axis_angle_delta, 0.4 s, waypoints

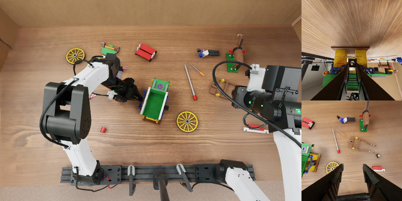R 267 -284 236, 52 -7 -85, -13 -99 0, 47. L 316 79 70, -23 -67 -70, 95 -31 -1, 17. Camera 59 26 791, 32 0 -95, -2 -100 0

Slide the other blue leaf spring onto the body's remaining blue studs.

right position: 0.0 0.0 0.0; gripper: 4.7
left position: -0.4 -0.3 0.1; rotation: 0.06 -0.93 -0.35 0.5; gripper: 0.0
